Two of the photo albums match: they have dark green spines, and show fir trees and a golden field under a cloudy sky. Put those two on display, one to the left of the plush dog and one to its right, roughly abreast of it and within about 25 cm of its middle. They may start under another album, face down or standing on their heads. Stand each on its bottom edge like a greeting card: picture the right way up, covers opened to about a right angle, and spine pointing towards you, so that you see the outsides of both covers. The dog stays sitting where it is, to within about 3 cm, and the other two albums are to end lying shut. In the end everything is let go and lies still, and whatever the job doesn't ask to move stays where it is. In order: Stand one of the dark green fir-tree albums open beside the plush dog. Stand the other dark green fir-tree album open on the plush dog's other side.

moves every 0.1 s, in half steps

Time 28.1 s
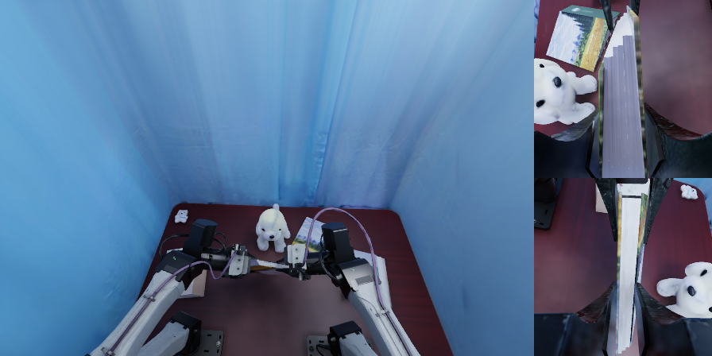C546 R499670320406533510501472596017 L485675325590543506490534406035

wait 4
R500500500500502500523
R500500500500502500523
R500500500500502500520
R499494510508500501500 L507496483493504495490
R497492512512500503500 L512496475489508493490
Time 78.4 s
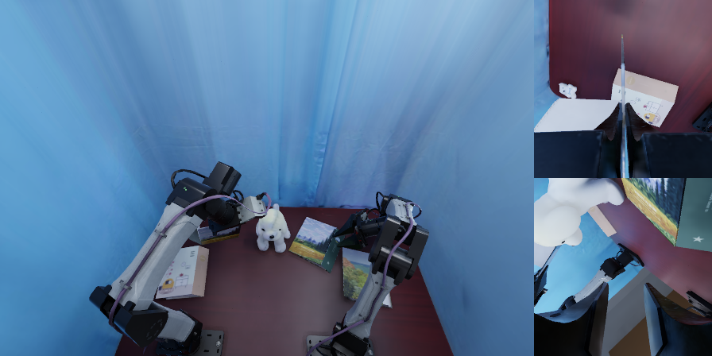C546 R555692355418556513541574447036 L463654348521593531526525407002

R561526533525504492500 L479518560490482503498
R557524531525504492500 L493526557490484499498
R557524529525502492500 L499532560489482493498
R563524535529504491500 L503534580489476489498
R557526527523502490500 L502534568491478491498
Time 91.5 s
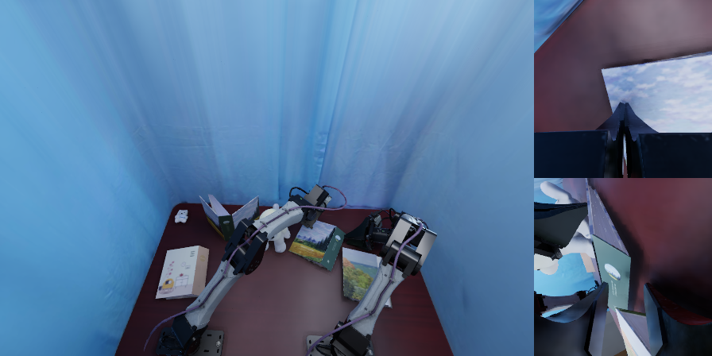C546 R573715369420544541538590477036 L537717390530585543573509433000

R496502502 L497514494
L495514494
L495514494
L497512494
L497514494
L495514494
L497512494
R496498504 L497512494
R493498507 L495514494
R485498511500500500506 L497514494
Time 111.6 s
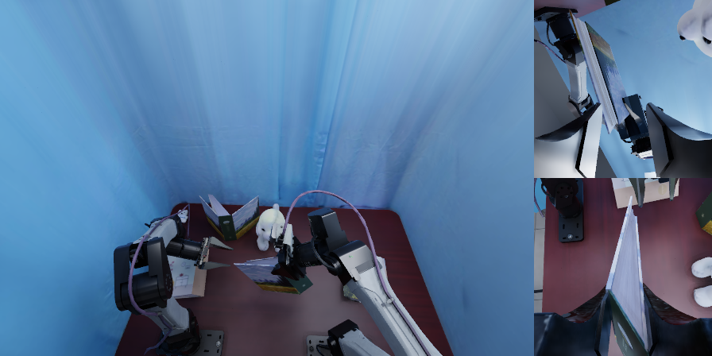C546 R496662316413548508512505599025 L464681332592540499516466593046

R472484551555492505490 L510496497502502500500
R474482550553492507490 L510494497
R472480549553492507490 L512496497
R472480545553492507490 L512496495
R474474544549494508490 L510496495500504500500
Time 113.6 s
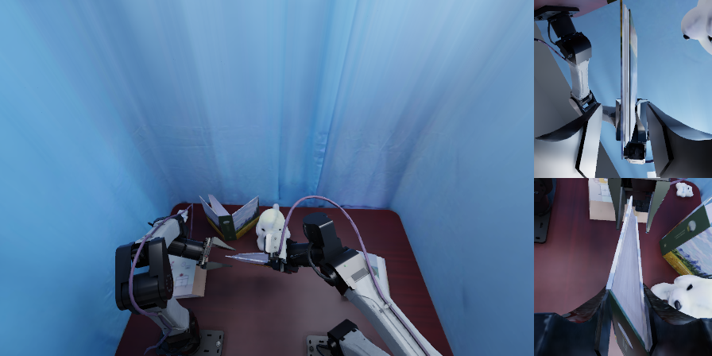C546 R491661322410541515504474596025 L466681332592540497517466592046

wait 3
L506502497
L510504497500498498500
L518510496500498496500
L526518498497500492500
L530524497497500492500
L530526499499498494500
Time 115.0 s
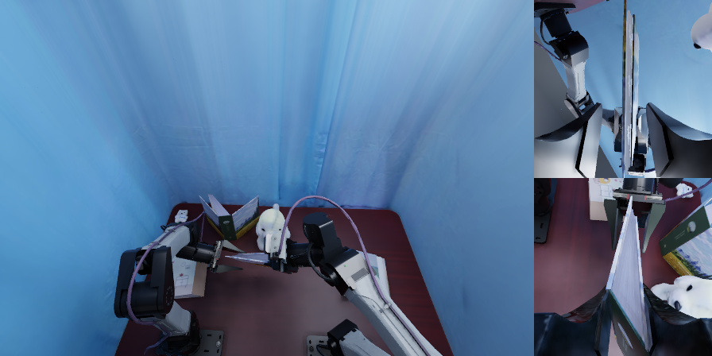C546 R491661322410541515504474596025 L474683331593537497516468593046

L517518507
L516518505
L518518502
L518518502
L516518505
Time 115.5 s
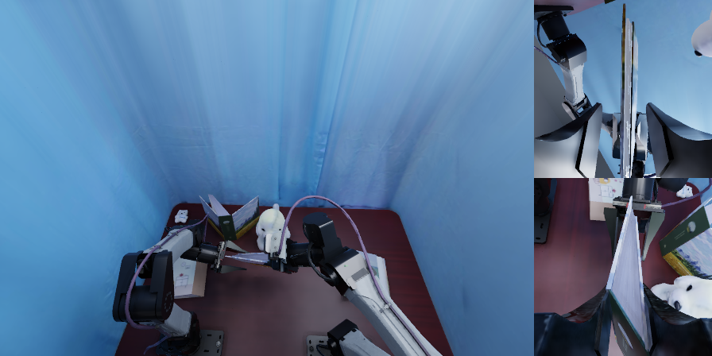C546 R491661322410541515504474596025 L477685331593537497516469594046

L512516503
L508512503
L506510501506500497500
L504510500506502497500
L504512500506502497500
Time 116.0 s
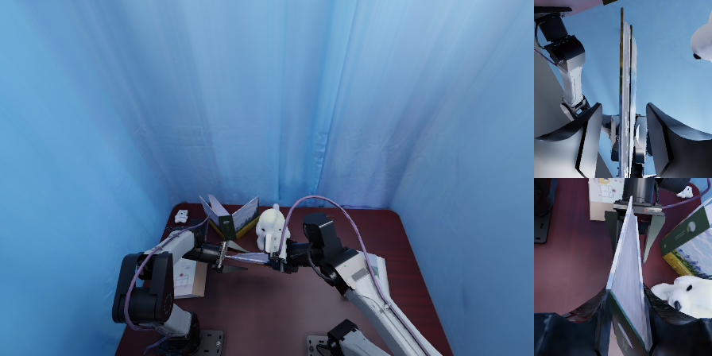C546 R491661322410541515504474596025 L478685331593537498515469594046

L504512500506502497500
L504510500
L502508500
L500506502
L500504502
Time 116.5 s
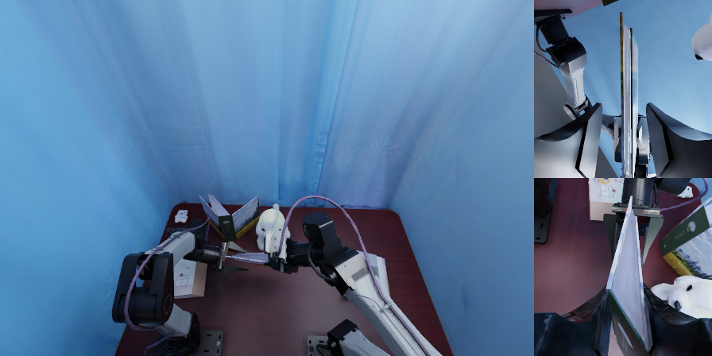C546 R491661322410541515504474596025 L478686331593536498515466593046

hold
hold
hold
hold
hold
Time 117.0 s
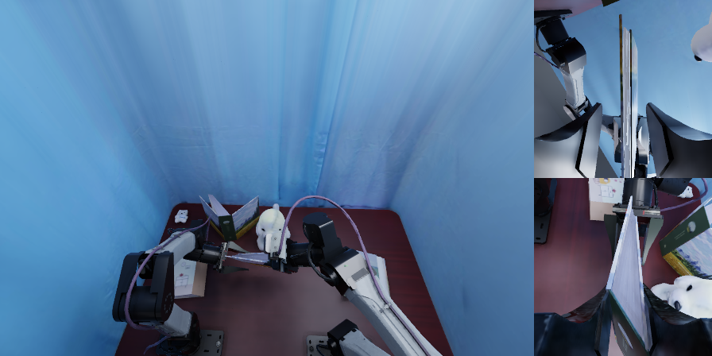C546 R491661322410541515504474596025 L478686331593536498515466593046

hold
hold
L500500498500500500460
L500500498498500500460
L500500498498500500470
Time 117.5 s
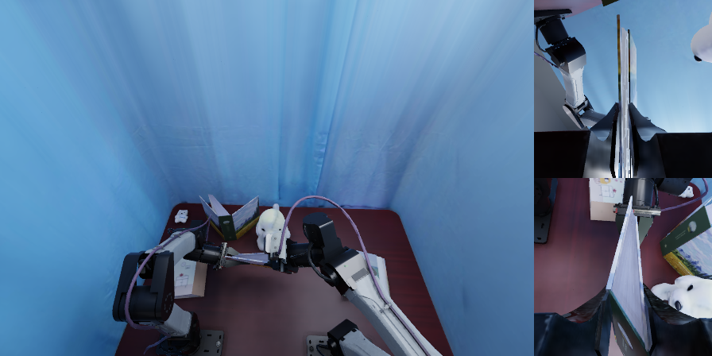C546 R491661321410541515504474596025 L479686331593536498515466593008

L500500498500500500492
L500502498500500500492
L500502498500500500492
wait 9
R500500502500500500506
hold
hold
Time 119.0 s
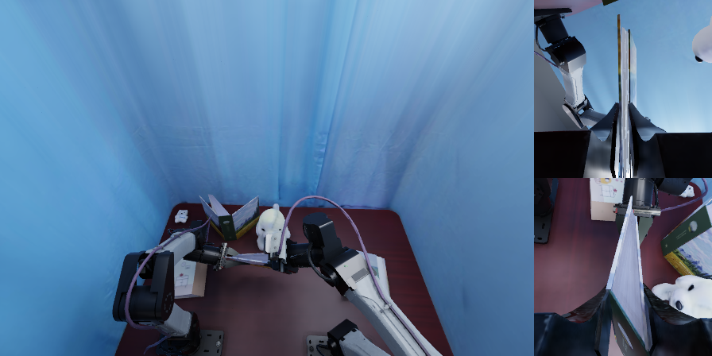C546 R491661321410541514504474597025 L479686331593536498515467593008

hold
hold
R500500500500500500514
R500500500500500500509
R500500500500500500505
R500508500 L500494502
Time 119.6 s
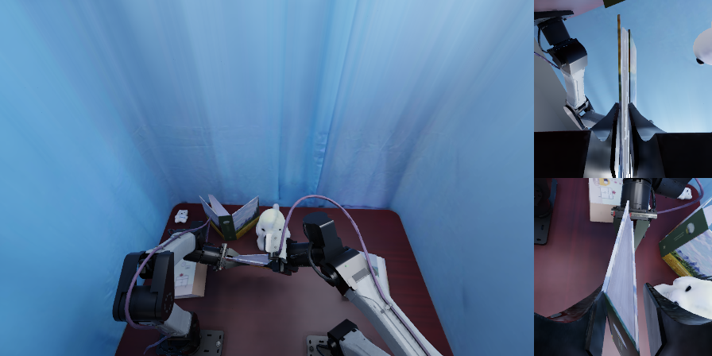C546 R491660321410540515504474596035 L478687331593536498515467593008

R500508500 L500494502
R500508500 L500494502
R500508500 L500494502
R504506500498500498512 L500494502
R506506499498500498512 L500494502
R522498496498500498513 L500494502
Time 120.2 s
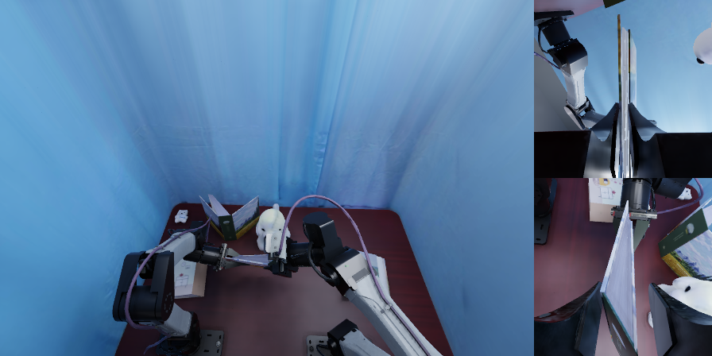C546 R491660322410540515504473596047 L478687331593536498516466593008

R536492493498500500506 L500494502
R557480483 L500494502
R566472470494494501500 L500494502
R569466466496492500500 L500494502
R567472460494490501500 L500496502
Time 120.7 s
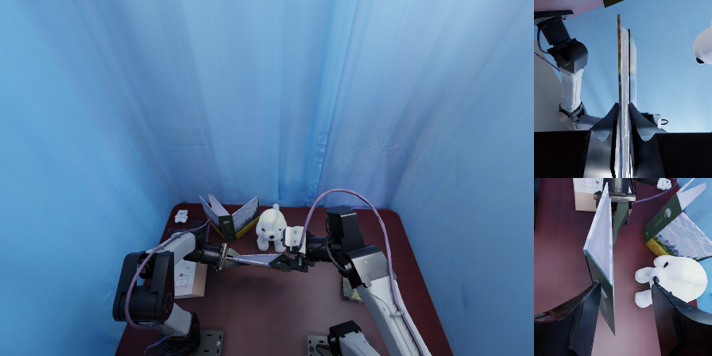C546 R504653324411540523510467594052 L478687331593536498515467593008

R546490450486486499500 L500496502500500502492
R529496443480486500500 L502496500
R518488436473494494493 L505496493501506514492
R520470430471504489493 L509498487500510524492
R520462430468514483486 L513500483499514538492
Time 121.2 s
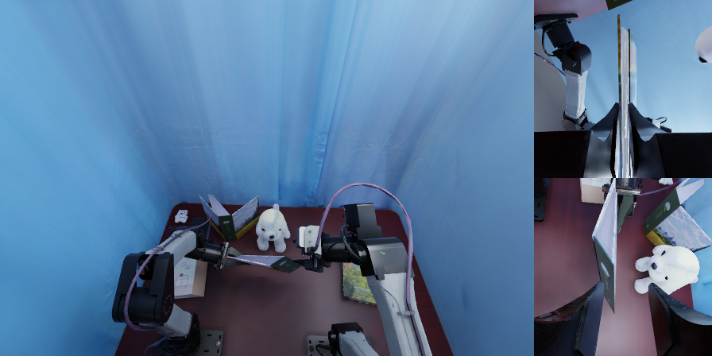C546 R510646320413544522507467594044 L480686331591541495521465591008

R522470434466520477490 L510504481498512546492
R516508448459524469485 L510510481493508553492
R509536461455528466490 L511514485489504555492
R508562479452534460490 L513514489486500551492
R512566495458540458495 L511512493486498545492
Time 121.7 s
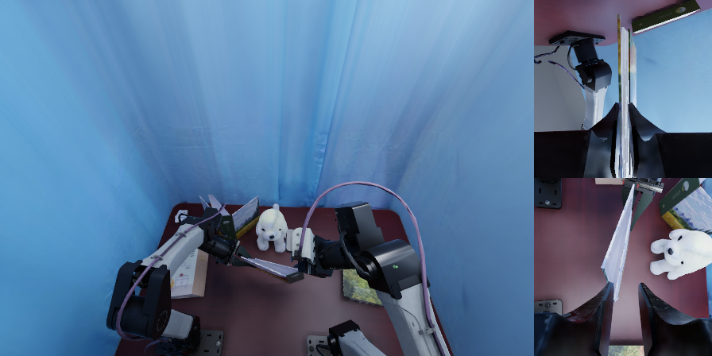C546 R510644312423561521509477597024 L484685328576563487538472588008

R517552509469538467500 L506512497489494535492
R516546521477536468500 L504510500491494529492
R516540523481534472500 L502510502492492527492
R512536517486526473500 L504508504496494524492
R511532515488524477500 L505508506496494522492
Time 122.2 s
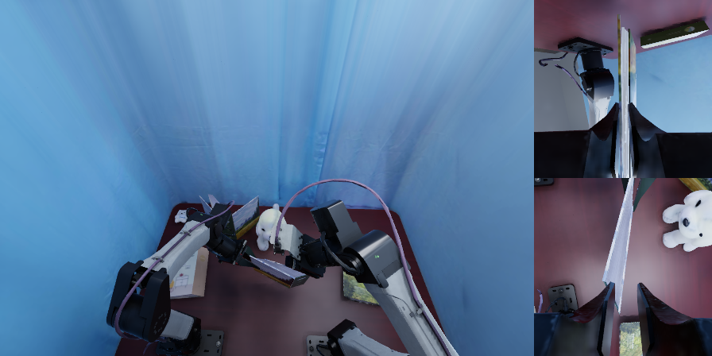C546 R511651314438575523519486597023 L486685327567572484542481589008

R511524513490520481500 L501510506498494518492
R509522511490516483500 L501510506497494516492
R509520511492514483500 L501512506498494518492
R507520511492514481500 L505510508498496518492
R507518507492512483500 L503510510499496516492
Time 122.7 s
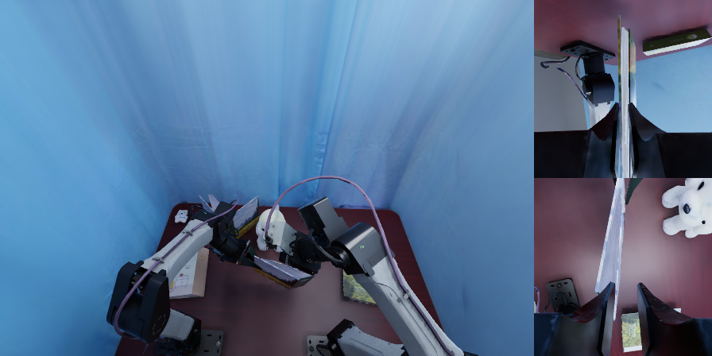C546 R511655317447581524524486596023 L488684327562576484543484589008

R508512503493510487500 L501512510499494514492
R510508499495510490500 L497516508497494512492
R510506497495508492500 L497516508497494510492
R508508495493506493500 L497514508499496508492
R508508495493506495500 L497514510499496508492
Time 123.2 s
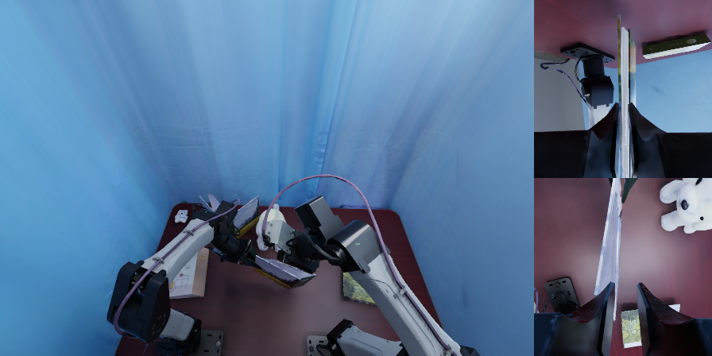C546 R511655318450583526526486596023 L488685327560578484542486590008

R507508493493504495500 L497512508501496506492
R507508491493504495500 L499508508
R505506492496502496500 L501504506
R503504494 L502502504
R504502496 L502500504
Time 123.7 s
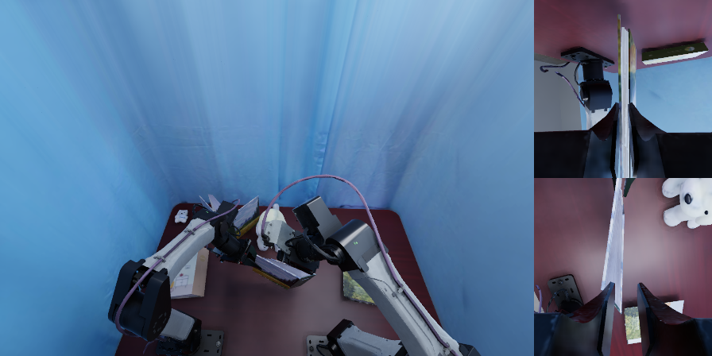C546 R511656317452584525527487595023 L487686327558580484541489590008

L502500504
L502500504
hold
hold
hold
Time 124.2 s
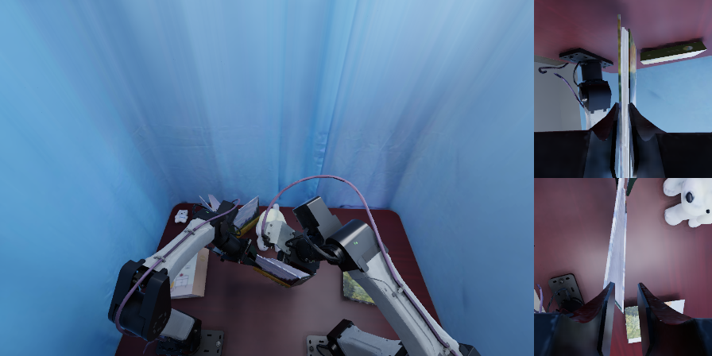C546 R512656317452584525527488595023 L487686328558580485541487590008

hold
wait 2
R504510500
R506520499
R510536499500502500500
R508544503
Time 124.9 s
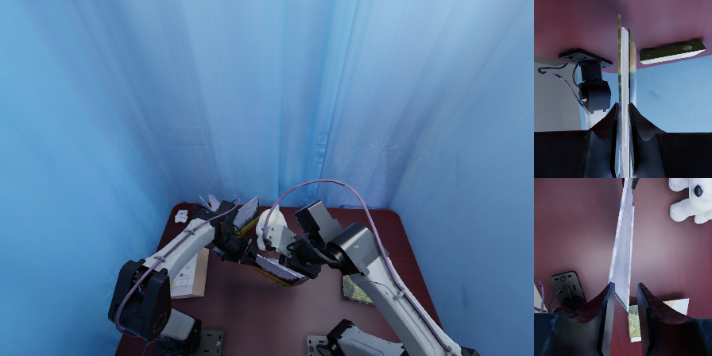C546 R513660315453585523527489596023 L488686328559580485541487590008

R501542512
R496536518506502503500
R492524525507502505500
R490514527507502505500
R491504535507506505500
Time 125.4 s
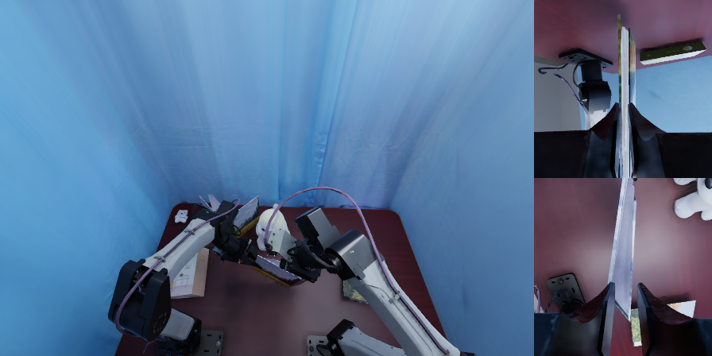C546 R514665316454585524529489595023 L487686328558580485541487590008

R489502537505510506500
R494504543501524508500
R494504547499536508500
R500504550499548510500
R503504552497554510500
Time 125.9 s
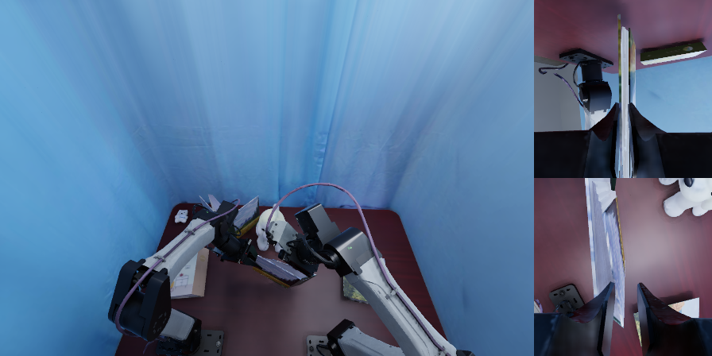C546 R513665320455584530543491590023 L487686328558580485541487590008

R509504553497558510500
R513506555499558510500
R508504549503546508500
R510504547503542508500
R510506545503540508500
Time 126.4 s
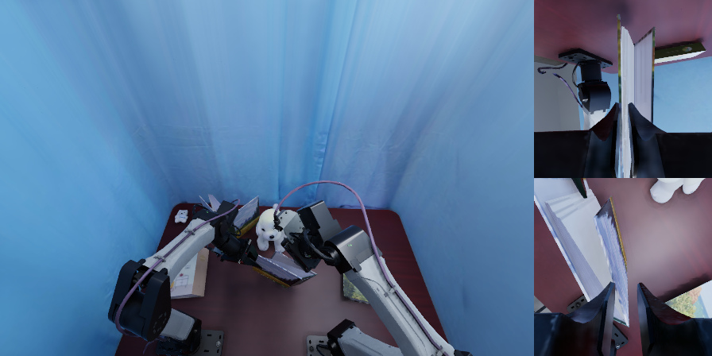C546 R515665324460584538565497576023 L487686328558580485540487591008

R512506545505538506500
R505508538504530504500
R499508530504522504500
R492508525506514501500
R486508519506506499500
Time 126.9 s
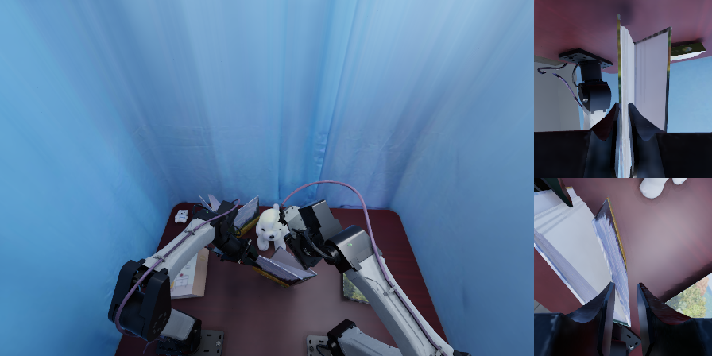C546 R516665326464583543576499565023 L487686328558580485541487591008

R488508519508502499500
R490506519506502499500
R494508519
R495506516
R494506519
R493506517
R495506516
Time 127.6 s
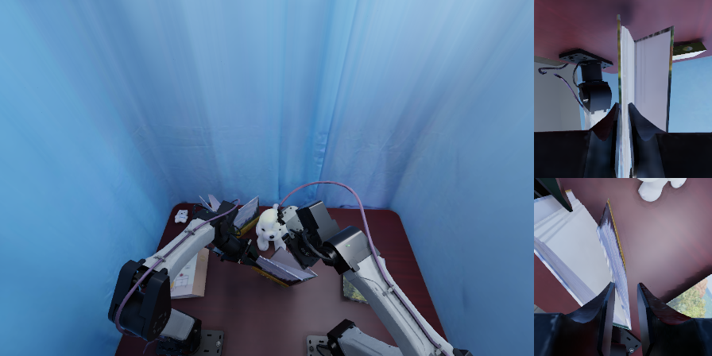C546 R515665327465583544576498565023 L487686328558580485541487590008

R495506514
R497502510
R499500506
hold
hold
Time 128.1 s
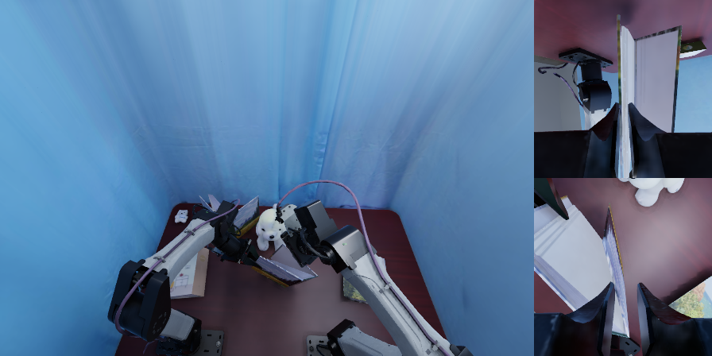C546 R515666329465582546576497564023 L488686328559579485541487590008

hold
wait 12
R502508498502496502500
R500514496503494506500
R498526496507488509500
R494524499511484515500
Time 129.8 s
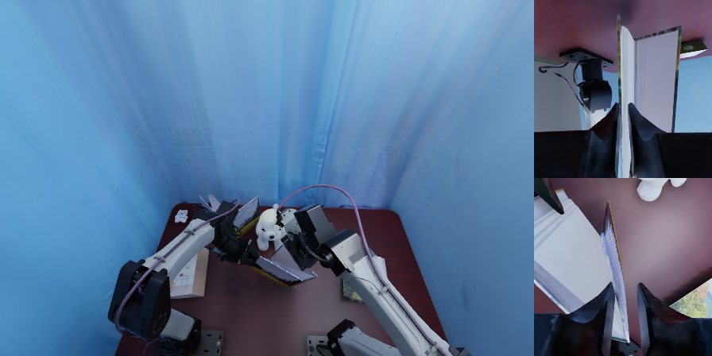C546 R516671327465583544576497565023 L487686328559580485541487590008

R490522503514480519500
R484516505516478521500
R483506510514482519500
R483498510512486517500 L502500502
R496486518507502513489 L506500503500498498492
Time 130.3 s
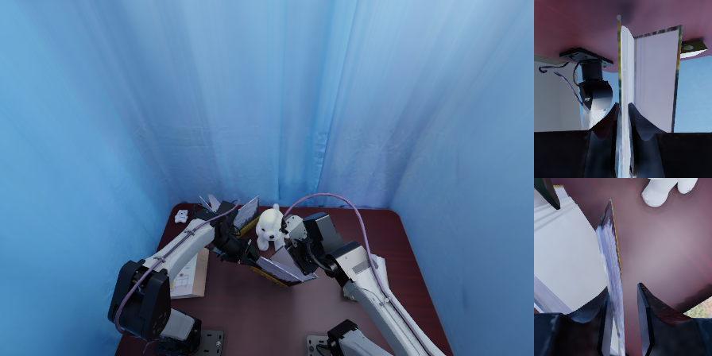C546 R516676328458579545573499569021 L487686328559579485541487590008

R508482523501516512489 L512498505497498494492
R523478534497532510488 L519498506497496492492
R532474541495542508494 L525498510497494490492
R540470545493548509491 L529500511495494488492
R548468542493552507500 L531500509495494486492
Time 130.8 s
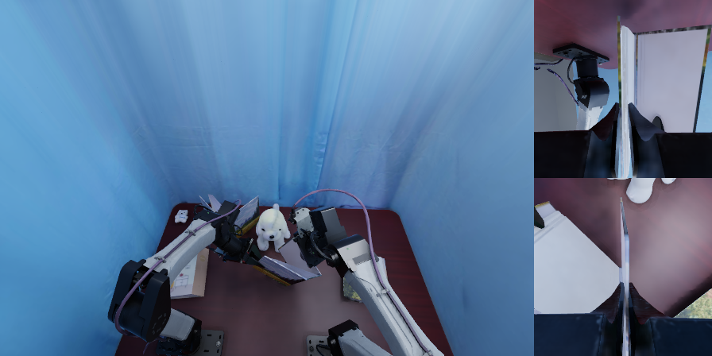C546 R521675332464580548585506553003 L490685328562577485539486591008

R556470541492556503500 L531500507491492487493
R558472539492558501500 L533500505489492487493
R562472539492558501500 L533500507487492487493
R564472539492560501498 L535498507487492487493
R567474536492560499498 L535498505485490489493
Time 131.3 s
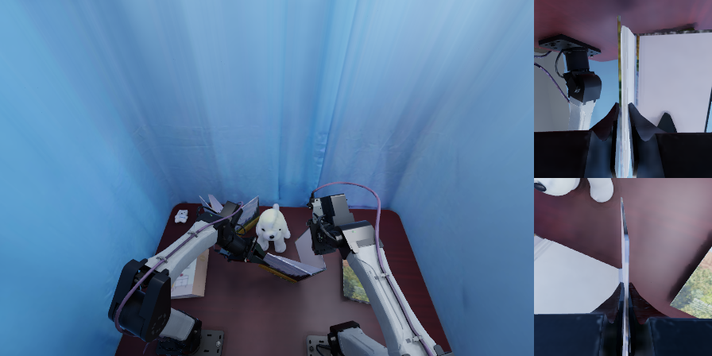C546 R531673338479585549597511522003 L494684329566574486535486593008

R567476532492560497498 L537498505483490489493
R569478530492560497498 L536496503481490490493
R567478526494558497498 L536494503481492490493
R554480523498546496498 L530496503483492491493
R550482520498540496498 L528496504483494491493
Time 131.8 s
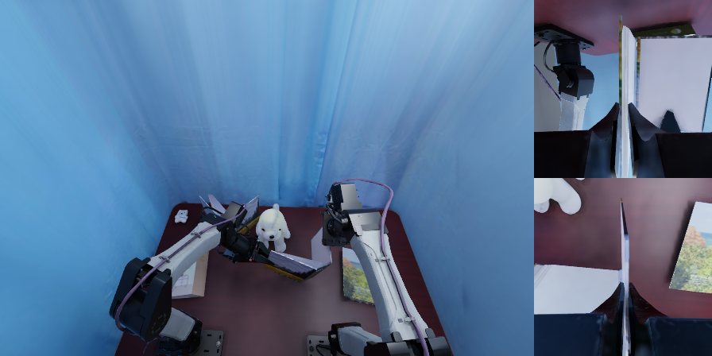C546 R540671341493589545599512491003 L498684329569571486531489595008

R546482520499536494498 L526494504483494491493
R544482520499536494498 L526494504485494493493
R542482518501532494498 L526494504485494493493
R536480517503526494498 L525492506487494493493
R534480517503526494498 L523492506489494493493
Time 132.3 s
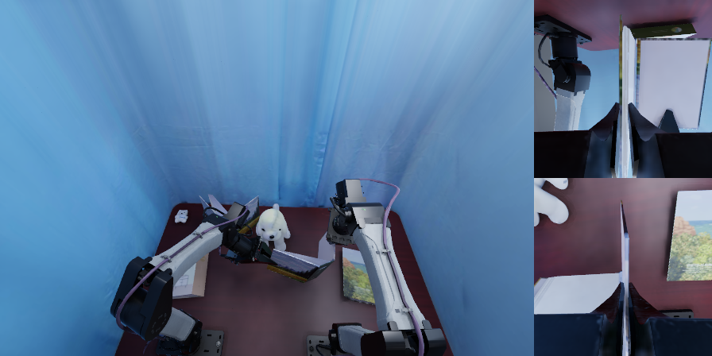C546 R545671342500591541597511477003 L500683329570570484528494596008

R534482519503526494498 L523492508489496493493
R536482517502526496498 L523492508492496495493
R531484515502524496498 L521492508492496495493
R527484514504518496498 L519494508495498494493
R521484514508512495498 L517494511497498494493
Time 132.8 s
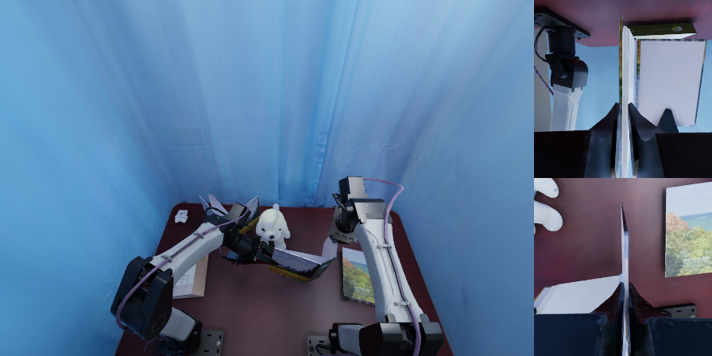C546 R547670342503592539594510468003 L501683329570569483526497596008

R519484514508510495498 L517494511
R517484515508510495498 L515496511
R515484515508508495498 L513496511
R511484513506508495498 L511496509
R507490511504504498498 L507496507
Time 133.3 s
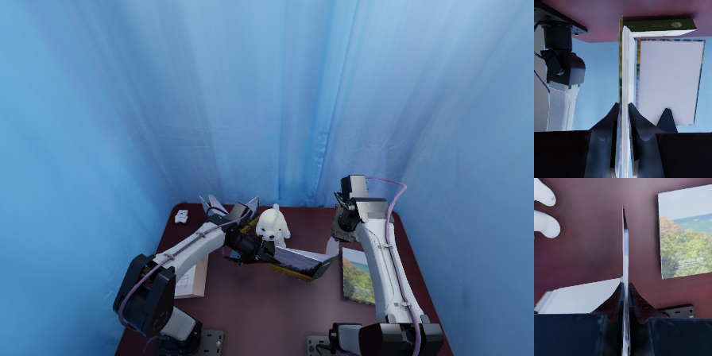C546 R549669344507591541593508465003 L503682330572567483526497597008

R503494508 L502498504
hold
hold
hold
L498500500500502502514
hold
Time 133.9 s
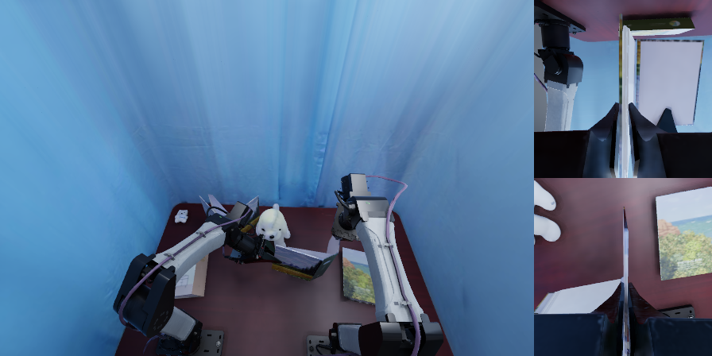C546 R550668344508591541593508464002 L504681330573566483526497597014

L498500498500502502510
R496500496 L492510497
R493500495 L486510497499498506509
R495500494 L482506498499498506510
R495500494 L464488503498498504509
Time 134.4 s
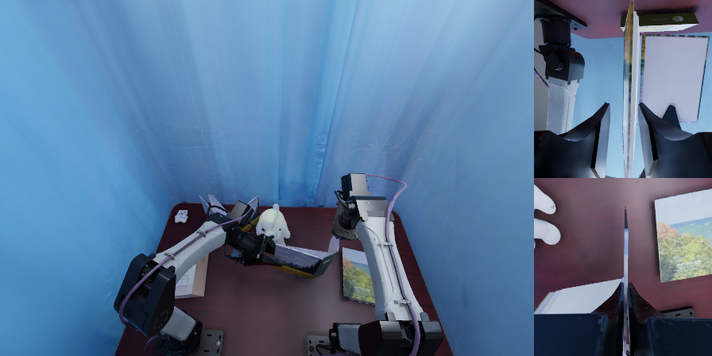C546 R550668345509591542593508463002 L504681329573566481527498596029

R495500494 L449470509
R495500494 L433452516504496502500
R497500494 L425444513506498501500
R497500494 L430452502
R501500492 L426456499506496501500
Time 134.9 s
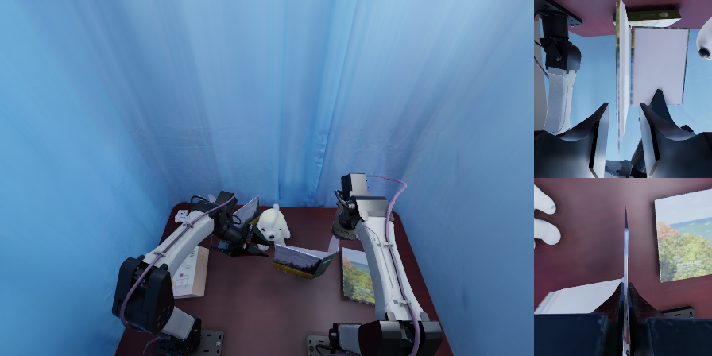C546 R550668345509591542593508463002 L493673335573567486523496597031

R505498492500500500498 L419460497510490501500
R505498492 L425468497510488501500
R531488483497504488498 L439470495512490501500
R558478477496508480498 L453476496512492503500
R558478477496508480498 L467484495510494503500
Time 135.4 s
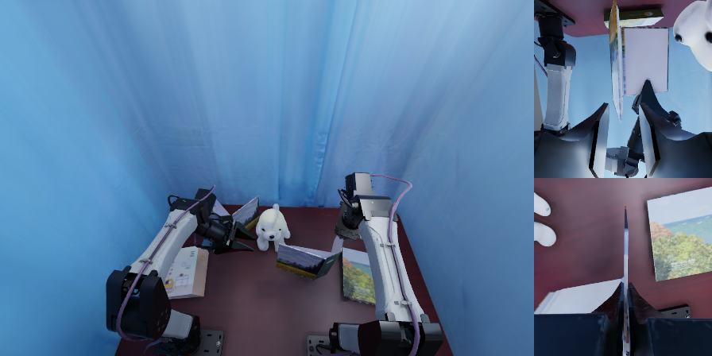C546 R554667344512590541592506461002 L481668337574567494515491598031

R573476486498514476498 L477488494508496503500
R580474491496518476498 L485492493506498503500
R588472498498520474498 L488496495504498504500
R584478523498524482498 L488498495505498506500
R574488544499526490498 L488500497505498506500
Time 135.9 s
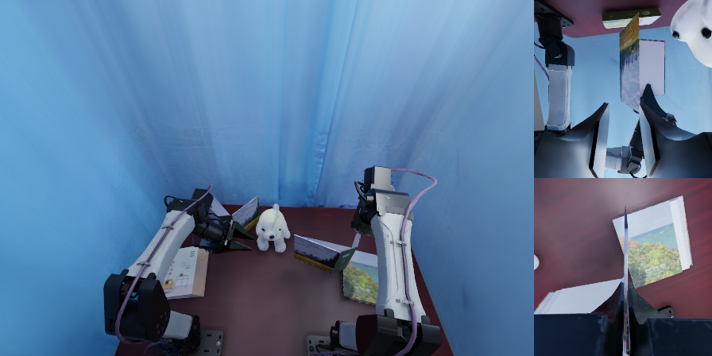C546 R567661345525588541587499451002 L481668337574567496515489598031

R568492560504528496498 L488502497505498506500
R554496571504530500498 L488504497503498506500
R545498578504532504498 L488504499503498506500
R538498589505534506498 L488504499503498506500
R529504558502528504498 L488504499503498506500
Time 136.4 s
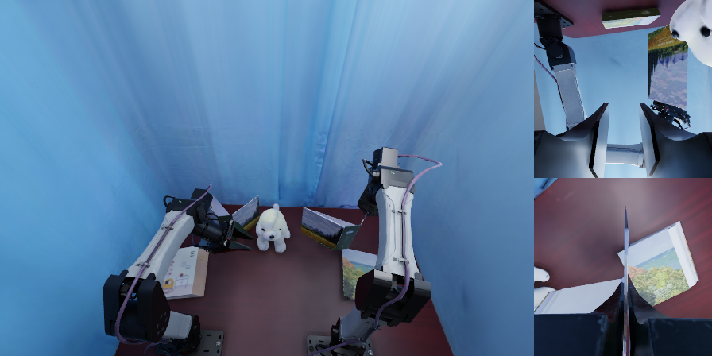C546 R576660363528587540578503438002 L480667337574567497515488598031

R518520549494528505498 L490504499503498506500
R510530547486530505498 L492504499
R507534562484532505498 L494502499
R501560558482532506498 L496500498
R488576543480530506498 L498498498500500500500
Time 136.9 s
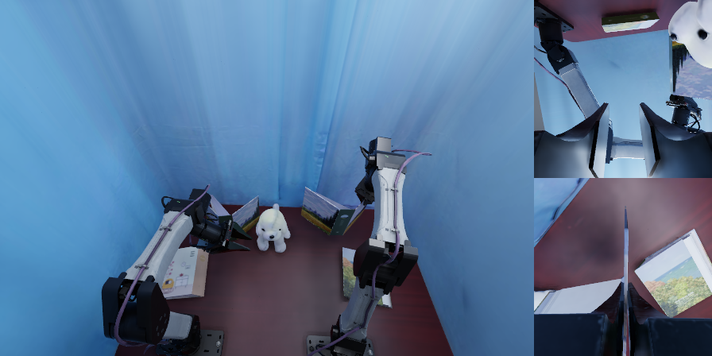C546 R579666376529590531567504426002 L479668336573568498515488598031

R484562522482524504498 L500496498
R485556511488518499498 L500494498
R488552501492514497498 L502492498
R490544497493510495498 L502492498
R492544497497506494498 L502492500
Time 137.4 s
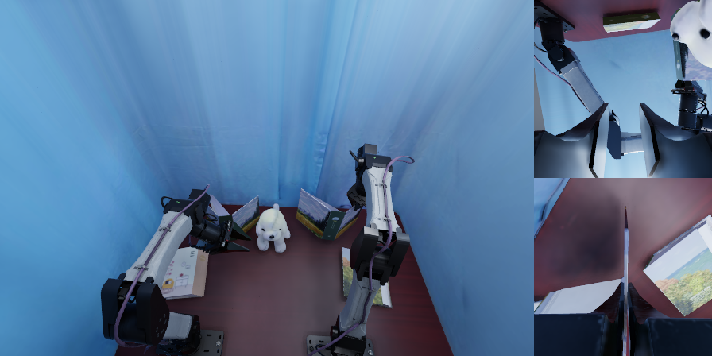C546 R576677378528594522561500421002 L479667336573568497515488598031

R494532501501504494498 L502494500
R496526500503504494498 L502494502
R496514500505504492498 L502494502
R496506500507502491498 L502494502
R496504498507502491498 L502496502
